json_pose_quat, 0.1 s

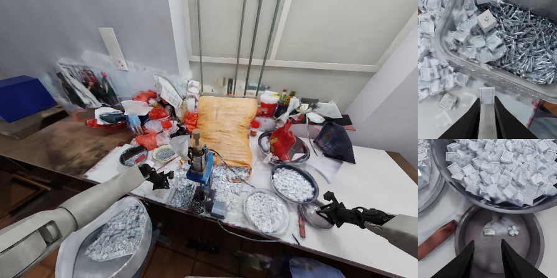R 427 -512 88, 46 27 -84, 51 -86 0, 36. L 566 335 49, 6 -42 -91, -98 -18 2, 19. Base. Camera 159 58 833, 74 2 -67, 2 -100 -1
{"right": {"position": [0.427, -0.512, 0.088], "rotation": [0.074, -0.926, -0.252, -0.270], "gripper": 0.036}, "left": {"position": [0.566, 0.335, 0.049], "rotation": [0.146, 0.752, -0.622, 0.161], "gripper": 0.019}, "base": [0.000, 0.000, 0.000]}

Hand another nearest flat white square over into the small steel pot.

{"right": {"position": [0.427, -0.511, 0.088]}, "left": {"position": [0.570, 0.337, 0.053], "rotation": [0.142, 0.753, -0.621, 0.164], "gripper": 0.000}}
